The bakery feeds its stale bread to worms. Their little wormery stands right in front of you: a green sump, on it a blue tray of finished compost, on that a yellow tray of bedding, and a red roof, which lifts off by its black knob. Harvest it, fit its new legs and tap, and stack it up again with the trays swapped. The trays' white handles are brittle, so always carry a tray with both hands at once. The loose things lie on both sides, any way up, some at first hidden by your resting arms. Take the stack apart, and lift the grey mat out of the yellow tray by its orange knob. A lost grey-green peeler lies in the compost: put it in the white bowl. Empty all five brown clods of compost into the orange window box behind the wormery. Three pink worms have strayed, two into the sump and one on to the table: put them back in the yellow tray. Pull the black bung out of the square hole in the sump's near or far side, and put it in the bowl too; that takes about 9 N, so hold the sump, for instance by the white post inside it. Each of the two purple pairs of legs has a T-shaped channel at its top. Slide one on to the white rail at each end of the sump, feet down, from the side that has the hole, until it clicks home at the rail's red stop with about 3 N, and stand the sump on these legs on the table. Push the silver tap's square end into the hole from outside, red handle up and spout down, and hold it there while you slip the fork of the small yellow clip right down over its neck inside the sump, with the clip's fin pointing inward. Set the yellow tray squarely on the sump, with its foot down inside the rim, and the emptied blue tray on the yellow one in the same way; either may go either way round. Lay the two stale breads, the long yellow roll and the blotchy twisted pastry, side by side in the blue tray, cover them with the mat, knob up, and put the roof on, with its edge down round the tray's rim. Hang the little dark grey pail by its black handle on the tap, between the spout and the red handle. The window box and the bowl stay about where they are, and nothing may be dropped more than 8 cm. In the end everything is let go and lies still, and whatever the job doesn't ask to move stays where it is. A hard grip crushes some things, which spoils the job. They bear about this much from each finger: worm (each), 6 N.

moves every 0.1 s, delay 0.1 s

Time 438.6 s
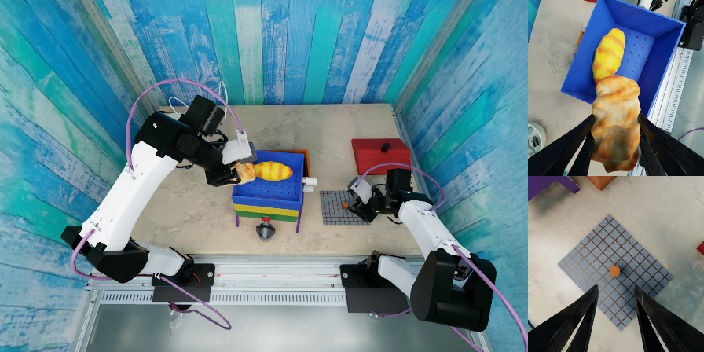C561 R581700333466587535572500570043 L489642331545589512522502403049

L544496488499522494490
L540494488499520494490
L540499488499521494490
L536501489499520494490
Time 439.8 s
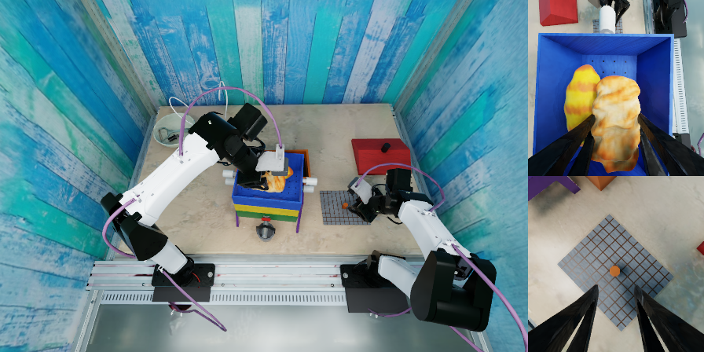C561 R581700333466587535572500570043 L506652331546589497492501400049

L505497488499503494490
L505497489499503494490
L506494490499503494490
L506494491499503494490
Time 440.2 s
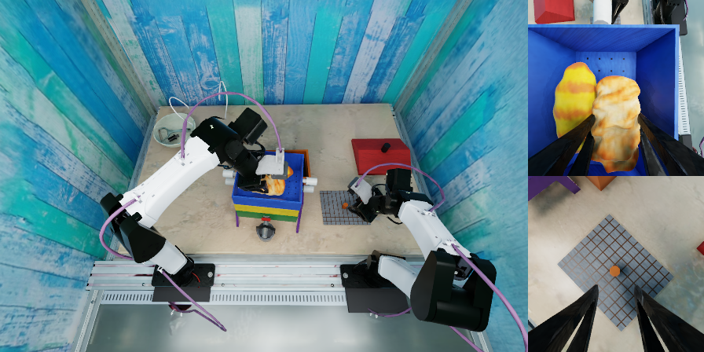C561 R581700333466587535572500570043 L506655330546589496492500400049

L506495491500503494490
L505494491500503495490
L505492491500502495490
L505490492500502495490
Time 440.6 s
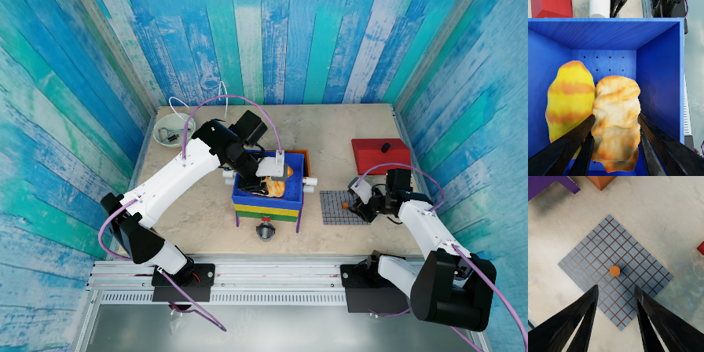C561 R581700333466587535572500570043 L506657330547588496491500400049

L505490491500502495490
L505490491499502495490
L505490491499502495490
L504490492499502495490
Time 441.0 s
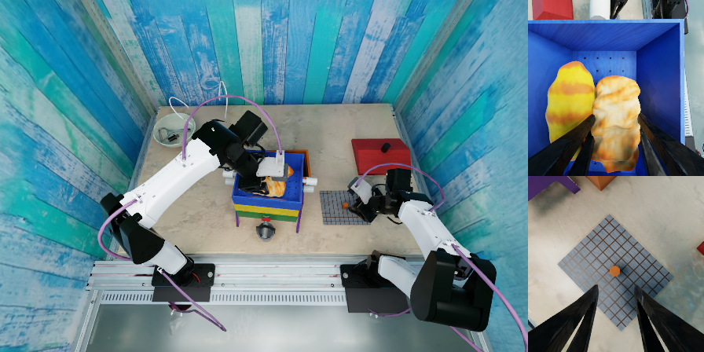C561 R581700333466587535572500570043 L507657330548588496491501400049

L503491492499501496490
L502494494499501497490
L501498495
L500501497
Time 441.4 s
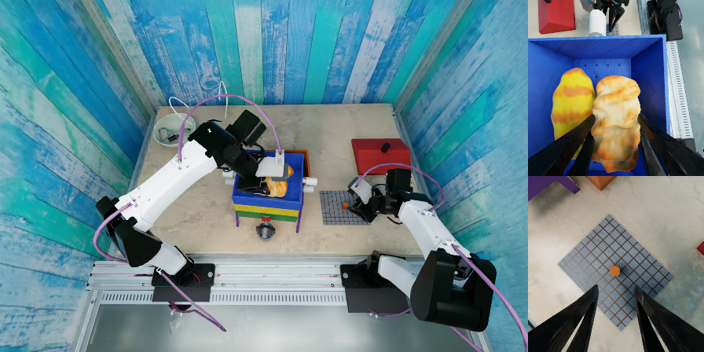C561 R581700333466587535572500570043 L508654328551586496489502401049

L499502499
hold
hold
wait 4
L499501500499500501514
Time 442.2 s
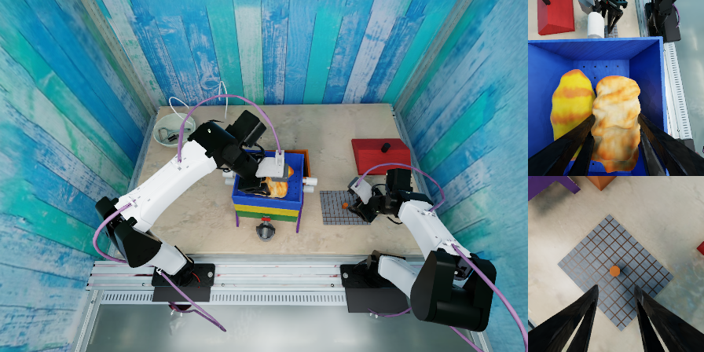C561 R581700333466587535572500570043 L508654328551586495489501401049

L499501500499500501510
L499501500499500501509
L500501499
hold
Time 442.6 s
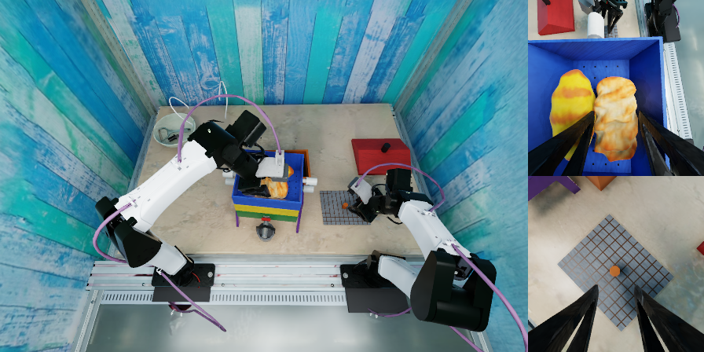C561 R581700333466587535572500570043 L508654328552586495489501401059

hold
R495510504 L499498500
R489521508 L499494501
R488527510 L499491501
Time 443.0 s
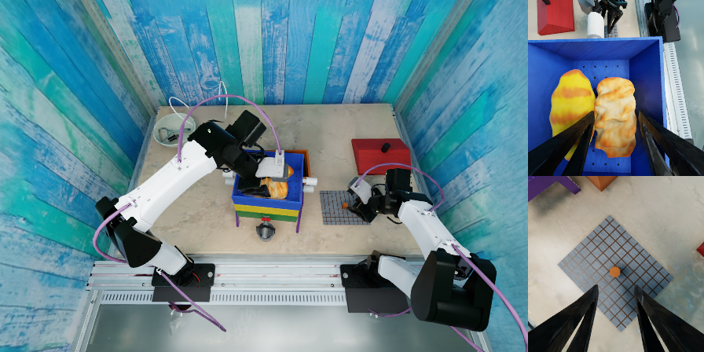C561 R579702333465587535570500571043 L508654328551586495489501401059

R492527511 L499490501
R498517514502504499500 L497488500
R501510513503504498500 L495486500
R502507510502504498500 L494485500
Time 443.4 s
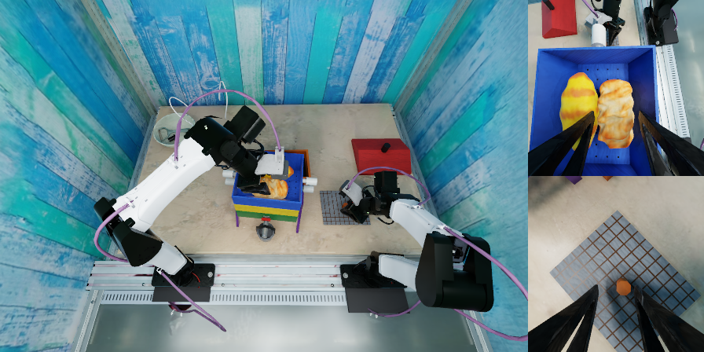C561 R576708335464587533569502572043 L508649328552585496489502401059

R503507506501504498500 L494491500
R503507503500503499500 L494494500
R503507501499503499500 L495495500
R503506500499503499500 L496493501
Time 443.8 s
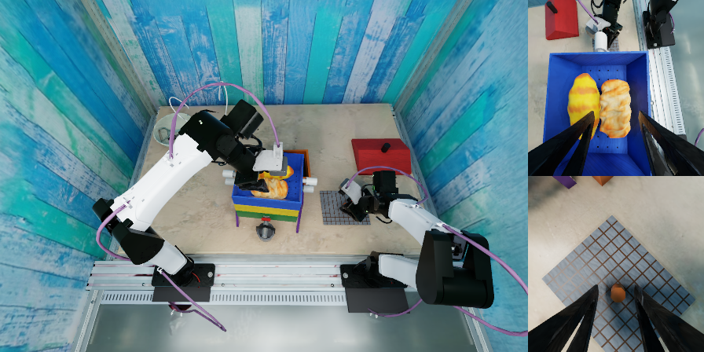C561 R576708336464586535570500571043 L506645328552585496489501401059

R503506500499503499500 L496492501
R503506500499503499500 L495493501
R502505500 L495494502
R502503501 L496497502
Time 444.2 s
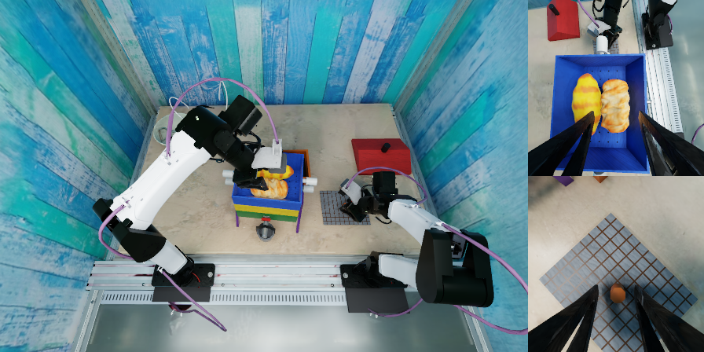C561 R576710336465587535571500570043 L506642328552585496489502401059

L497499502
L498501501
L499501502
L499501502
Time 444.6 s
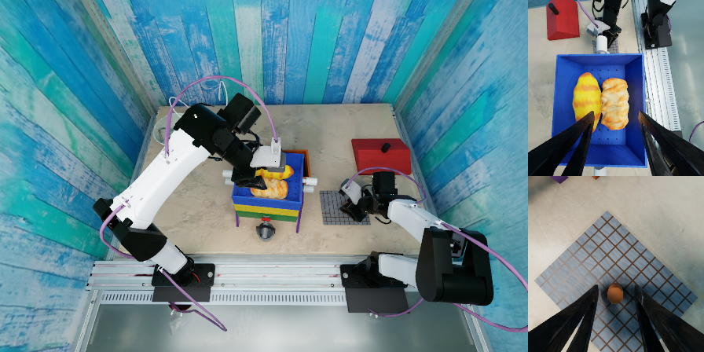C561 R577710337466587536572500569043 L505642328551586495489501401059

L499501503
L499501502
hold
hold
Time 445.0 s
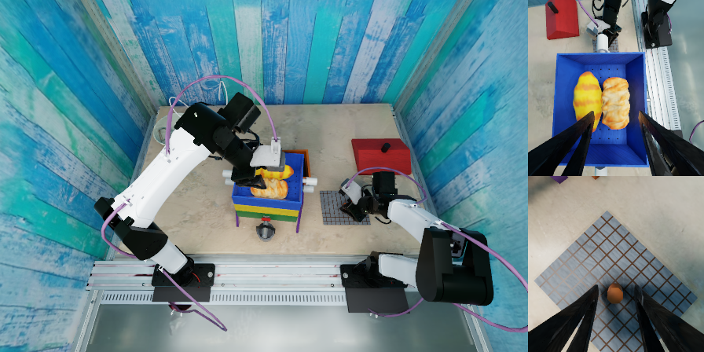C561 R577710337466587536572500569043 L505642328551586495489501401059

hold
R500500499499500500460
R499500499499499500460
R499500499500499500478
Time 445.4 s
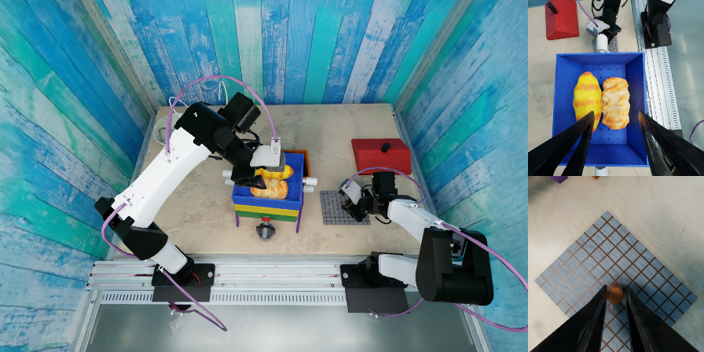C561 R576710337466587536572500569015 L505642328551586495488501401059

R500500499500499500485
R500500499500499500485
R500500499500499500485
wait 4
R500497499 L491500507500495500500
R500494499 L481500514500491500500
R500484499 L470500521500487500500
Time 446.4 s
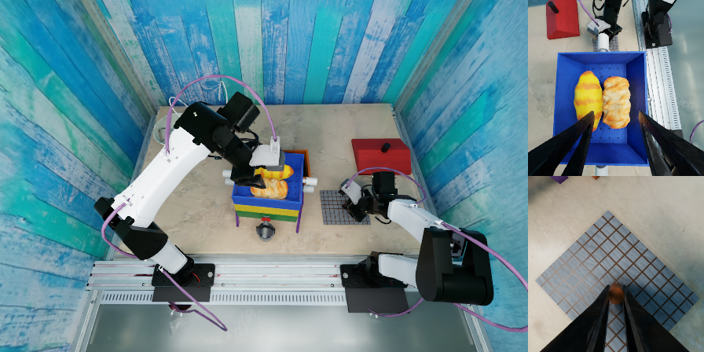C561 R576710337466587536572500569016 L503642331551586496492501400059

R500474500 L464500522500485500500
R500470502 L468500515500488500500
R500464504 L468498513501488500500
R500462502 L467497513501488500500
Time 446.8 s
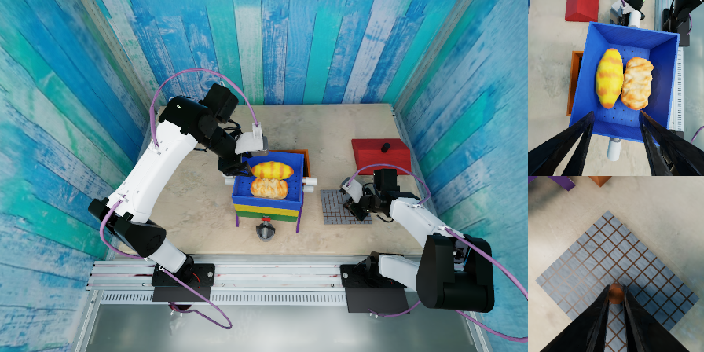C561 R576704336466587534572501570016 L493643340551586504509500400059

R500463500 L466498513501488500500
R501457499 L465499513501488500500
R501453497 L466499512500488500500
R501449497 L467499513500488500500
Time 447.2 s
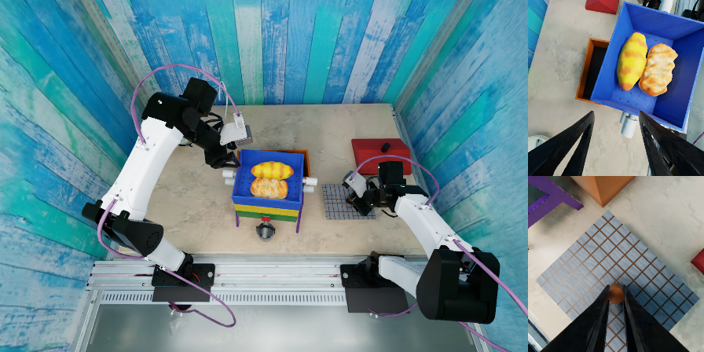C561 R576694337466587535571500570016 L481643348549586513524500403059

R500447496 L468498513501488500500
R500448493499501500490 L470498513501489500500
R500448492 L471498514501489500500
R501461492 L481498509501492500500
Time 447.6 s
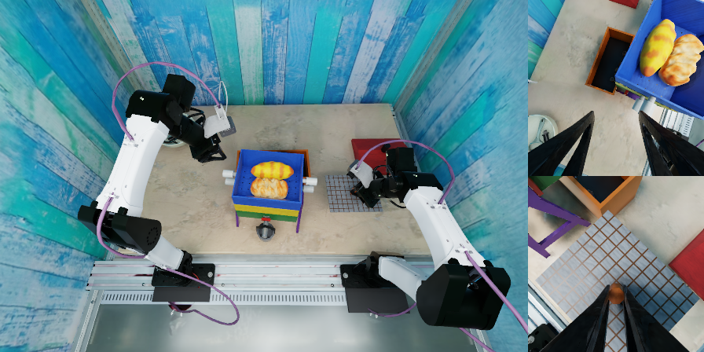C561 R576679338466587536571499570016 L470643353547586520538500408059

R501462491499503501490 L485497509501494500500
R501460490498503501490 L486498510501494500500
R501450492499504500490 L483498513501492500500
R502460495500504500490 L487500509500494500500
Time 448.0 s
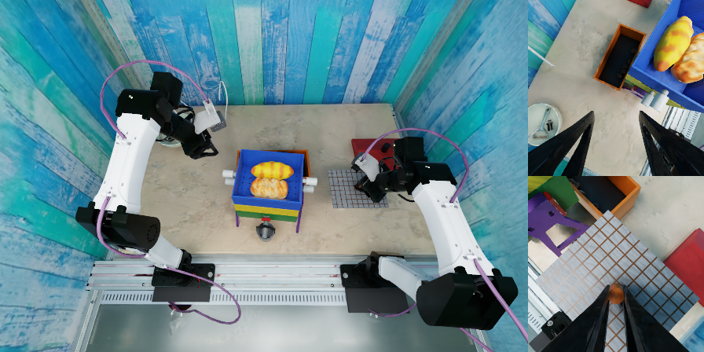C561 R576666337466587536571499570016 L465642357545586524545501411059

R501464493498504501490 L494500505500497500500
R500466491496505501490 L499499502
R499456494497505501490
R499464495498505501490
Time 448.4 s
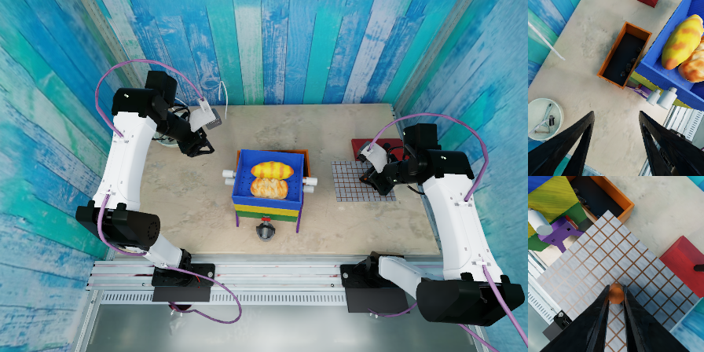C561 R576655338466586537572498569016 L463642358545586525547501412059

R492468493497505501490
R485470491496505501490
R481462493497506501490
R474467494498507501490
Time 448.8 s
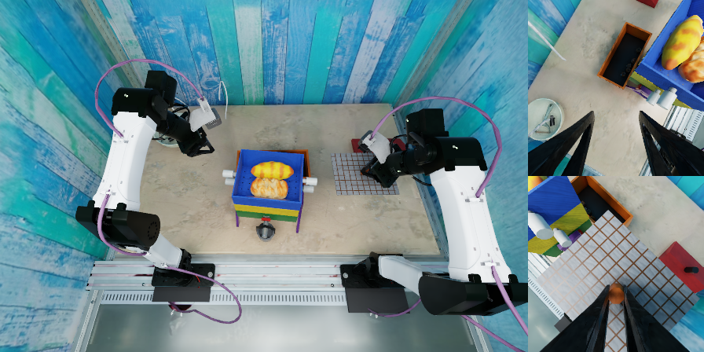C561 R572646337466587536571499570016 L463642358545586525547501412059

R468477494497509501490
R464486495497510501490
R478490499498511500490
R479490503500513500490
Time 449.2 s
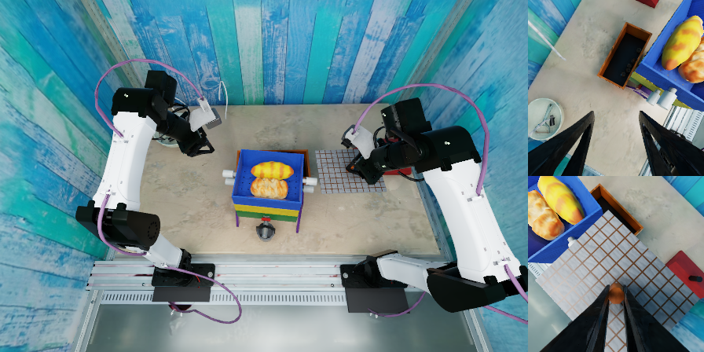C561 R558640334465588533570501572016 L463642358545586525547501412059

R475489505501513501490
R464488505502511502490
R474487508504510502490
R474487512505512503490
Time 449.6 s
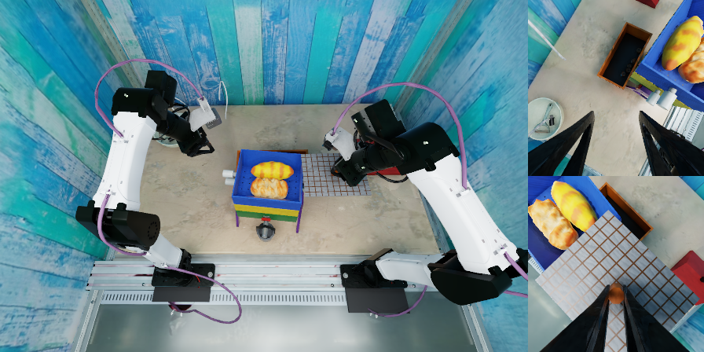C561 R548641332468590530571503570016 L463642358545586525548501412059

R470485514507512503490
R459483513507510504490
R469484514507510505490
R469484515507510505490
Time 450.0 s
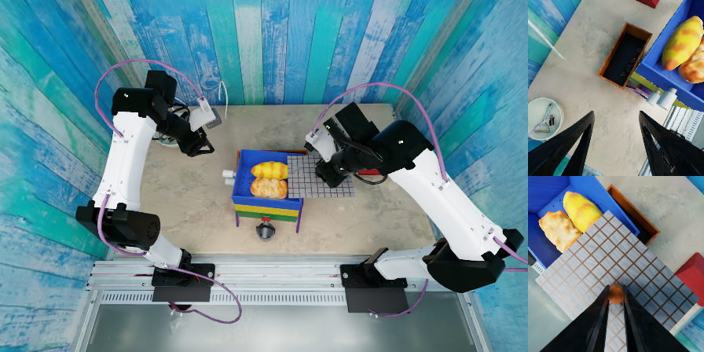C561 R537641332470591530573501568016 L463642358545586525548501412059

R467484514507510505490
R456482513507508506490
R467486513506508505490
R468486513506508506490
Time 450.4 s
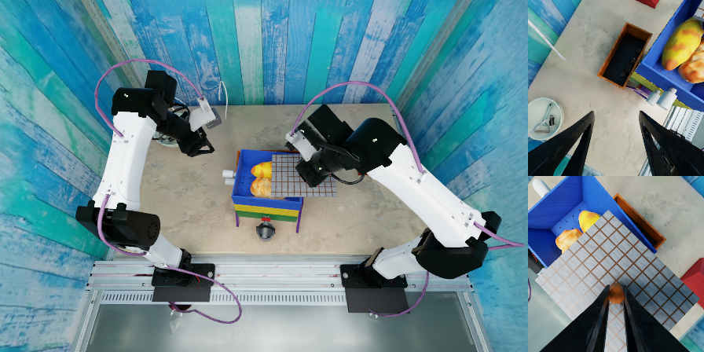C561 R526640332471591531574501567016 L463642358545586525548501412059

R466484513507508506490
R458482511507507506490
R468485511506507505490
R474488510505508504490
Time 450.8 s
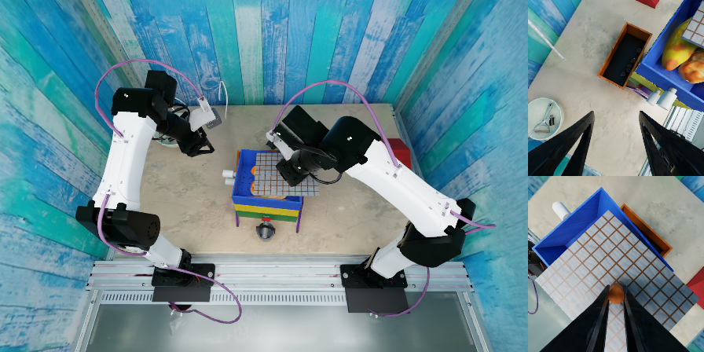C561 R514639333470590533574501567016 L463642358545586525548501412059

R479488510505508504490
R478487508505507504490
R483490507504506503490
R492496506503506502490
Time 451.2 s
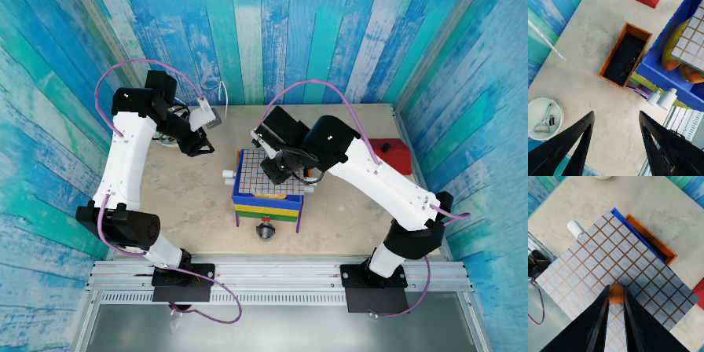C561 R507639334468588535575501566016 L463642358545586525548501412059

R499500506503506502490
R502501506503506502490
R501502506503505502490
R499496507505505505490
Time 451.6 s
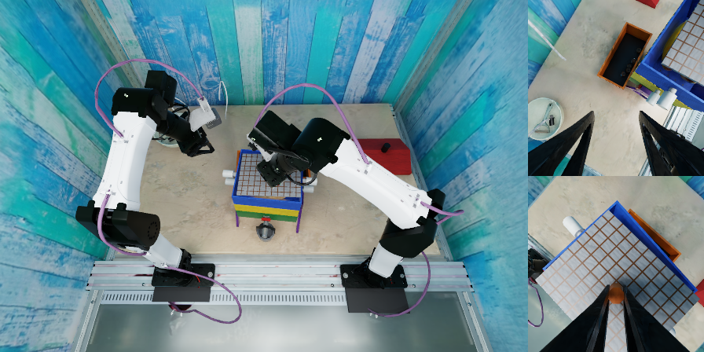C561 R507643334473591532576500565016 L463642358545586525548501412059

R498492508506505506490
R498490508507505507490
R499488508507505507490
R500487507507505506490
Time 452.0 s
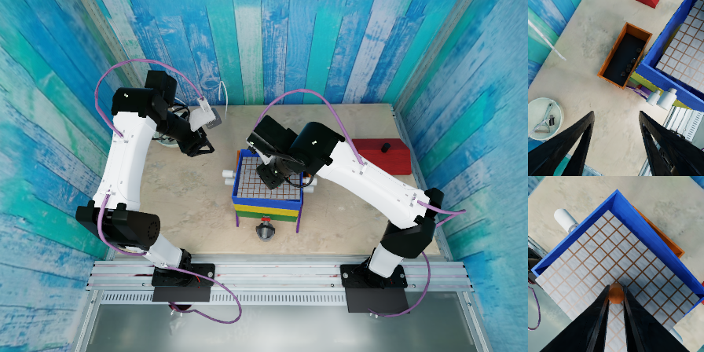C561 R507646334472590532576500565016 L463642358545586525548501412059

R500487507506505506490
R500487507506505505490
R500487506506504505490
R501487506506504505490
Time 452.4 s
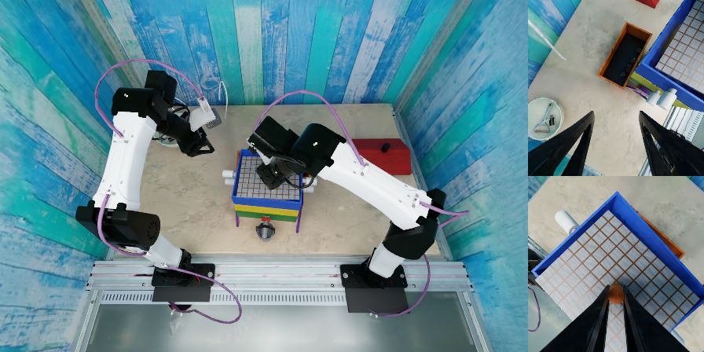C561 R507646334471590533576501565016 L463642358545586525548501412059

R501486506506504505490
R501487506505504504490
R500488504504503504490
R499491502502502503490
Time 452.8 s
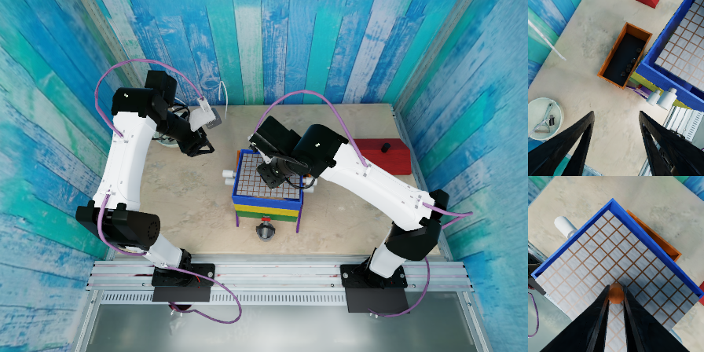C561 R507644335471588537578500562016 L463642358545586525548501412059

R499493501501501503490
R499495500
R499496500
R499497500
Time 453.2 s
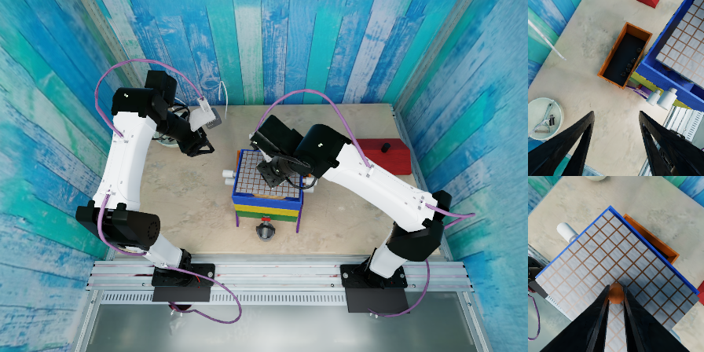C561 R507643336470587538579500561016 L463642358545586525548501412059

R499498500
R499498500
R499498500
R499498500
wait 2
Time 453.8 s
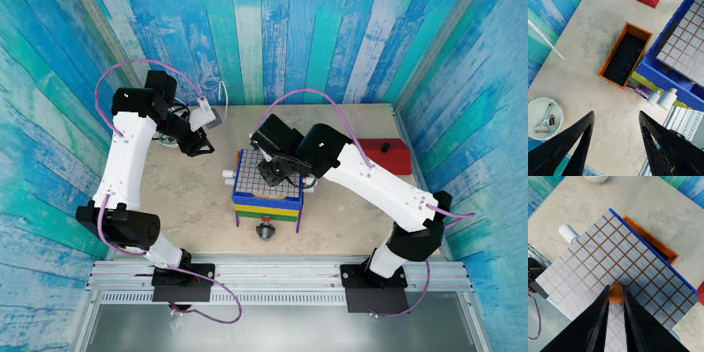C561 R507642336469587539579501561016 L463642358545586525548501412059

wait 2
R500503500
R500504501
R500507501
R500509501
R500512500
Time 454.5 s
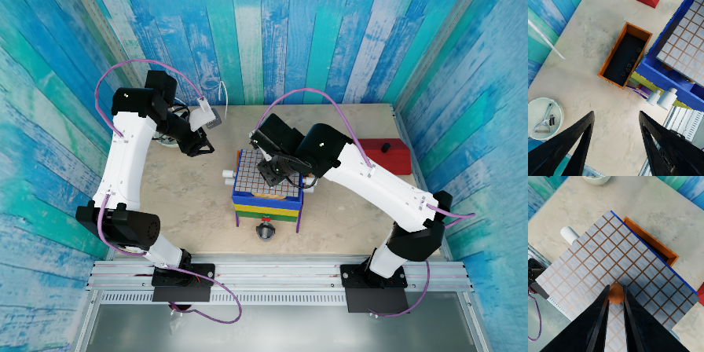C561 R506642336468586539579501561016 L463642358545586525548501412059

R501514500
R501514500
R501514500
R501514500
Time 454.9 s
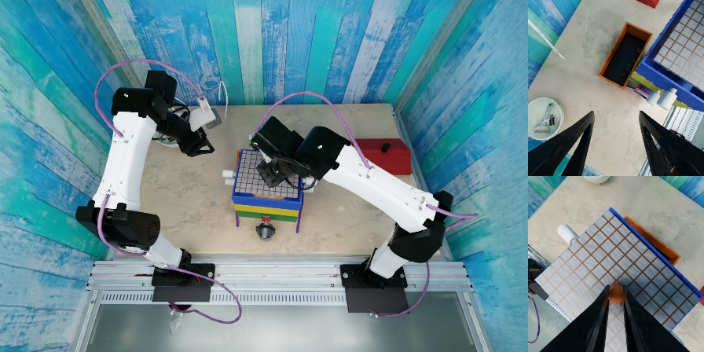C561 R506645336469587539579501561016 L463642358545586525548501412059

R501514500
R501511500
R501509499
R501507499
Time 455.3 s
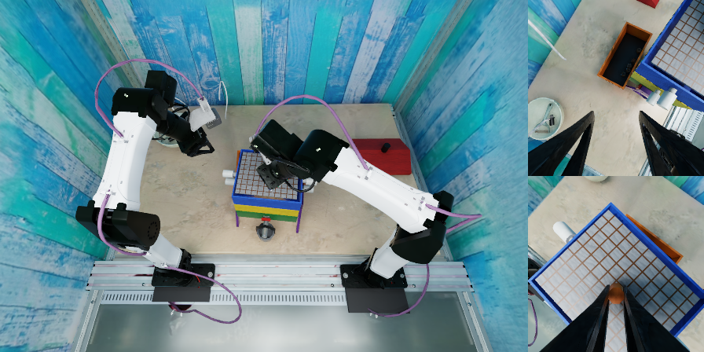C561 R506646336468586539579501561016 L463642358545586525548501412059

R502508499
R503508499
R503508499
R502507499
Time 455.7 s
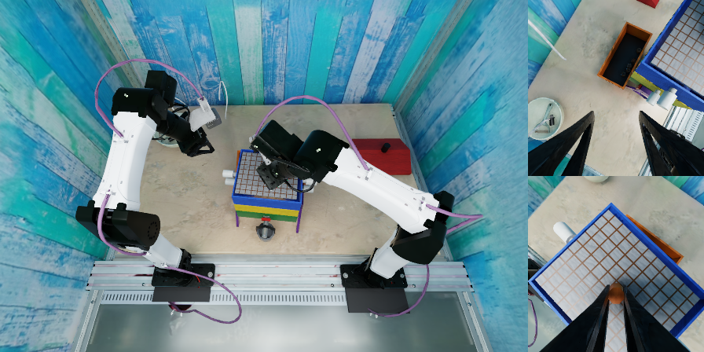C561 R506647336468587539579501561016 L463642358545586525548501412059

R501505499
R500503499
R501502499
hold
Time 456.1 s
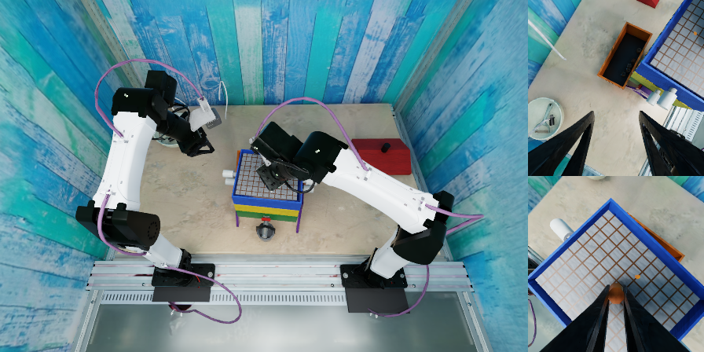C561 R506648336469587539579501561016 L463642358545586525548501412059

hold
hold
R501501500500500499522
R501501500500500499522
R501501500500500499519
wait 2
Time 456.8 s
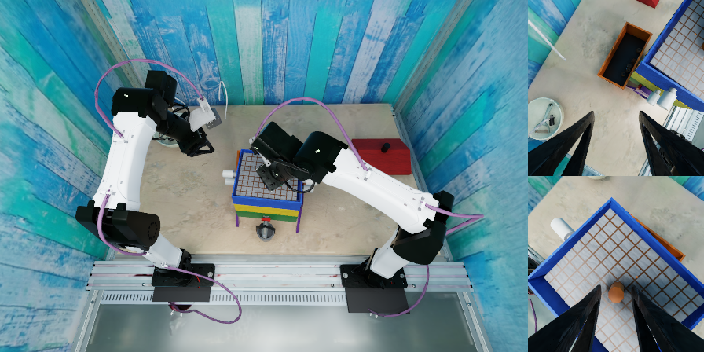C561 R506648336468587538579501562037 L463642358545586525548501412059

hold
R502497498
R503492496
R509480490
R514467486
R525469495501507499500
R535478505501514497500
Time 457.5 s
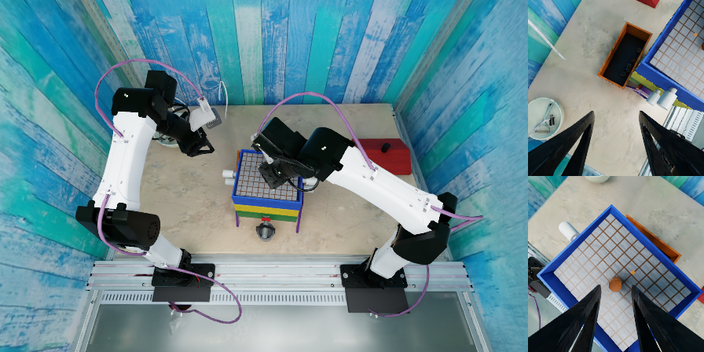C561 R508640334467586539579502562037 L463642358545586525548501412059

R545490515501521495500
R549492523501525495500
R544492522502523497500
R543489521503523498500
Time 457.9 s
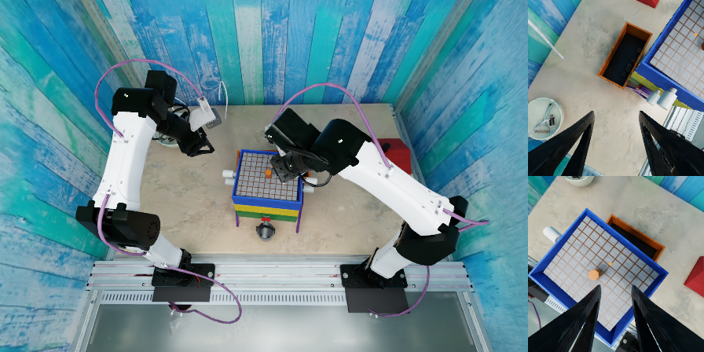C561 R519639339477587544588499548037 L463642358545586525548501412059

R544487521504524498500
R540488519504522498500
R543489521504523498500
R545489522504524498500
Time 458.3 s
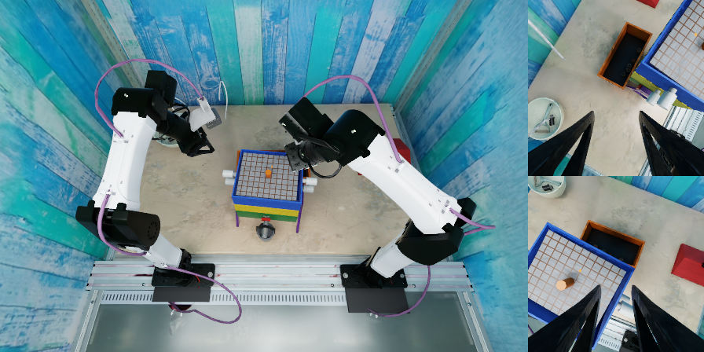C561 R529637345486586549595497531037 L463642358545586525548501412059

R541489520504522498500
R543489520504523498500
R544491520504524498500
R540493519503522497500
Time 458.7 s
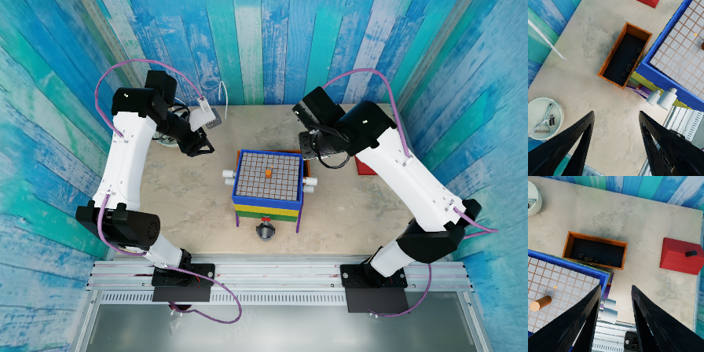C561 R540635352497585553599496512037 L463642358545586525548501412059

R542494520503523497500
R543495521503523497500
R539499520502522496500
R540501522502523495500
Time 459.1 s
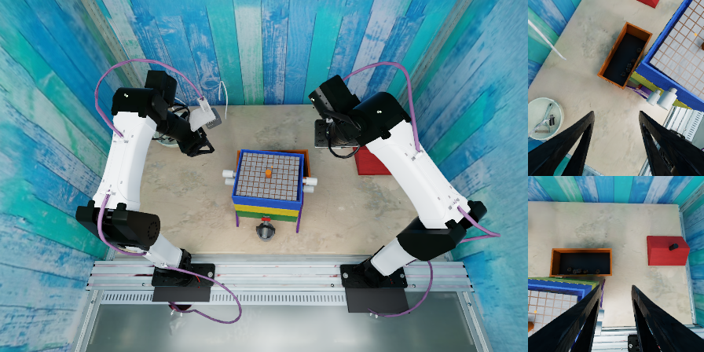C561 R552632357507583556600497492037 L463642358545586525548501412059

R539503524501523495500
R536505522501521495500
R539507523501523495500
R541508523501524495500
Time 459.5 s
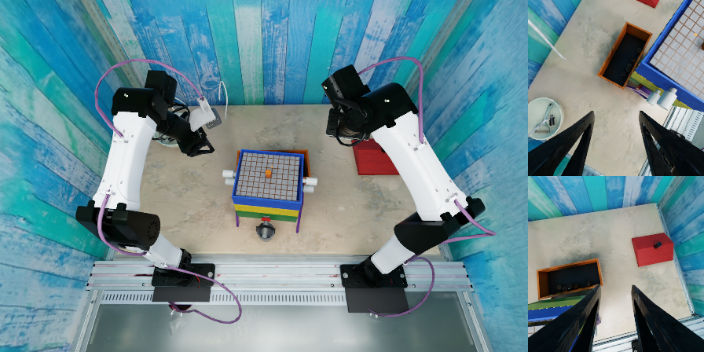C561 R562632363518581555597496474037 L463642358545586525548501412059

R537507522501522496500
R539511522501523496500
R539514522501523496500
R535513520501521496500
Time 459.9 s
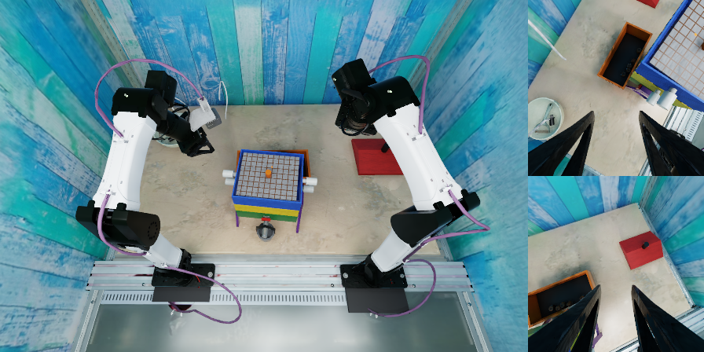C561 R573634369530580552590495456037 L463642358545586525548501412059

R534520522502523496515
R532525524503524496515
R529525522503522496508
R529533522503523496500
